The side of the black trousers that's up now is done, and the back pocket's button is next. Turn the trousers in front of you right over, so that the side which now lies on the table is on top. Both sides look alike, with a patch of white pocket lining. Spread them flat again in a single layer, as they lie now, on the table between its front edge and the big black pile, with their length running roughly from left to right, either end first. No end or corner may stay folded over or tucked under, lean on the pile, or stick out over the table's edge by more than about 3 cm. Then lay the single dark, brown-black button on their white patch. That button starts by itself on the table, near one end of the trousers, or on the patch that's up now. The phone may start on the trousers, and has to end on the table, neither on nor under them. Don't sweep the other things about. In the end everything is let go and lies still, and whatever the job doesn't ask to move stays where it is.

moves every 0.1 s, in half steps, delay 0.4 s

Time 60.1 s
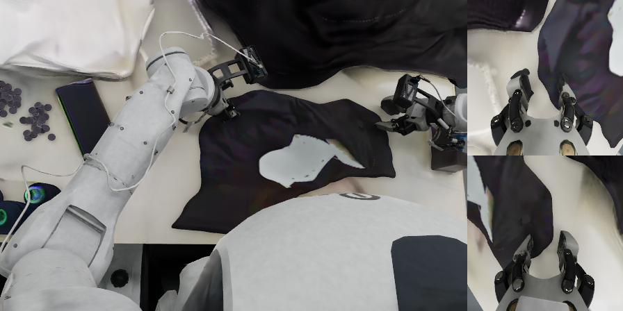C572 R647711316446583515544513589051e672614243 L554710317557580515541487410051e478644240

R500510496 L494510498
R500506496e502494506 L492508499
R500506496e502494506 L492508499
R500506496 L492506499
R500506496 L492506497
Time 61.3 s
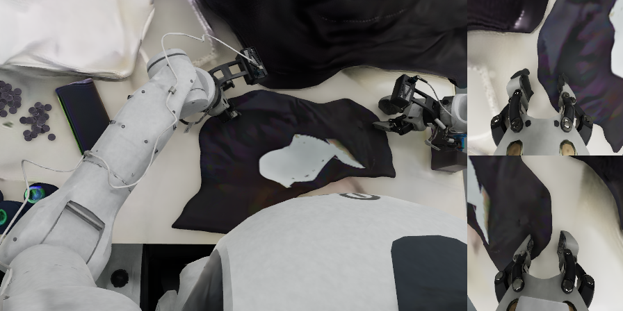C572 R648712317446583515544513589051e672612245 L555711317558580515541487410051e478644242

R499514488496498498479 L498510494498500502480
R497510488496498498489e500494506 L500506494498500500488
R497510488498498498489e502492506 L500506494498500500488
R497510488498498498489 L500508494498500500488
R500500500500500500490 L500500500
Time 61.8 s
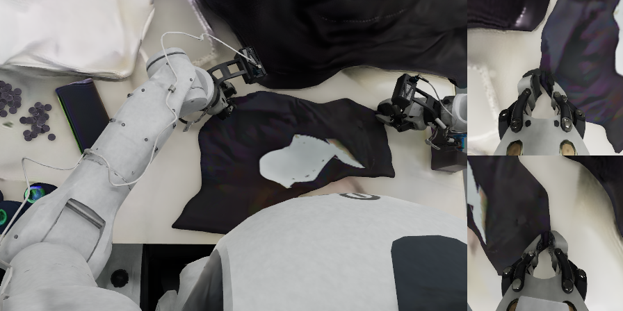C572 R648713318445582516544512589012e672612246 L554712318558580515541487410012e478644242

hold
hold
hold
hold
hold
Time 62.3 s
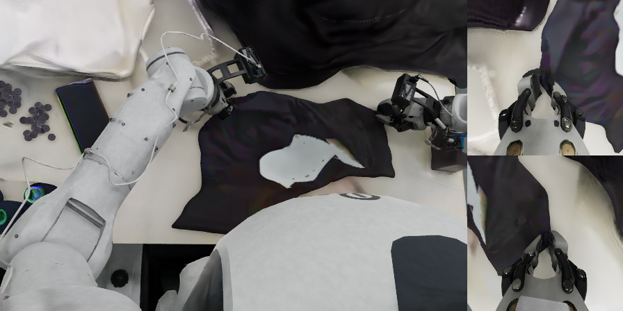C572 R648712318445582517544511589012e672611246 L554712318558580514541486410012e478644242

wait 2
R498490498508498501490 L498488498510500497490
R496476498516496505490 L496476496520500495490
R494460494526494506490 L493460492530500492490
R493452492533494508490 L493450492534502492490
R493446492535494508490 L491444491535502490490
R494446494533492508490 L491442491535500490491
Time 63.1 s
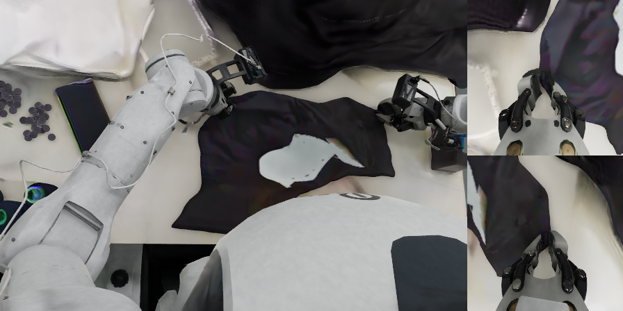C572 R648710318444580521543507590012e673609244 L554710318559578520541492409012e475644239

R486436503528490506490 L485438493531500490492
R481428511526488504490 L484432499529500488492
R474416526524486504490 L475426510527500488493
R474410534522484503490 L471424512523500490493
R475404540522484501490 L467422516523498490493
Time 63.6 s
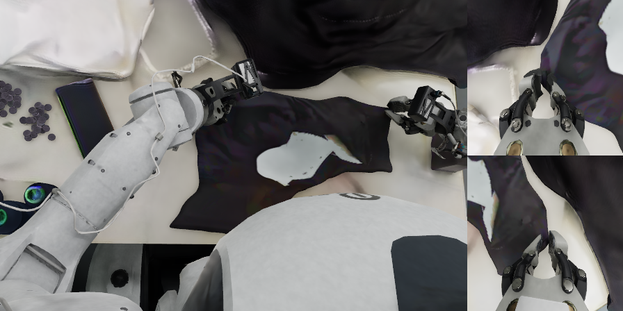C572 R645697318437567539538482591012e679600236 L551698316565564541541517410008e464643227

R477402542524486500490 L467422514523498490493
R475402542524486502490 L467424514523498490493
R473400544522486503490 L467422514521498491493
R469398544520484501490 L467420514520496493493
R467394546518484501490 L467414516520496495493e481486479
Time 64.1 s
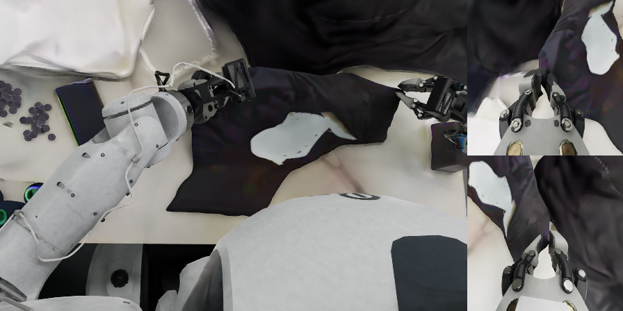C572 R638676325429557542526466590012e681594234 L545680318570547553543531415008e454639220

R465394548518486501490 L467412516518496495493
R463392549518486499490 L465412516516496495493
R463392547516486499490 L467414514516496495493
R463392547518486499490 L467412514516496495493
R465396546518486499490 L469416514516496497493
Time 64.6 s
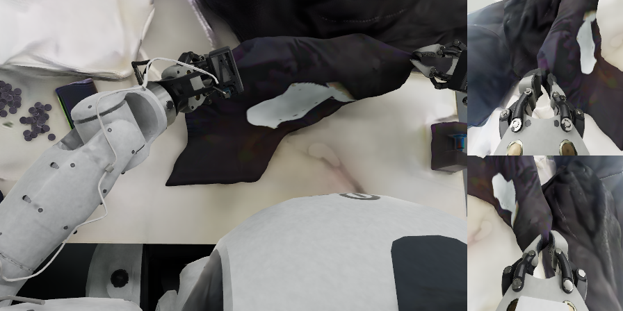C572 R630654334423551539514453587012e681592236 L537661320571534561547542422008e447634216

R467398544516486501490 L469416514516496497493
R476420534512490501490 L479436509512496495493
R484440525510494501490 L484454507508498497493
R495468512506498502490 L494476502
R498482506 L498484502
